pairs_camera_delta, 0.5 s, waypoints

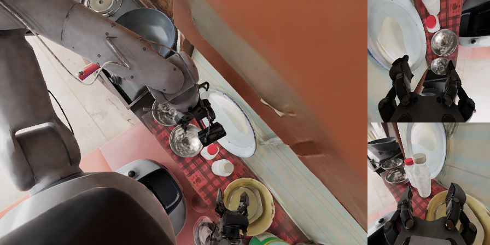R 179 253 673, 13 -92 37, 99 13 -2, 87. L 45 -4 602, 29 36 88, -85 52 7, 84. Camera 875, 0 -25 -97

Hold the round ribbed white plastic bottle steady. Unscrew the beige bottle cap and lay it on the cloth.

R: position x=-13 y=-6 z=+23 rotation rx=-0.1 ry=-0.7 rz=-2.8 grip=-5 | L: position x=+45 y=+64 z=-1 rotation rx=+5.2 ry=-2.8 rz=+14.3 grip=-8
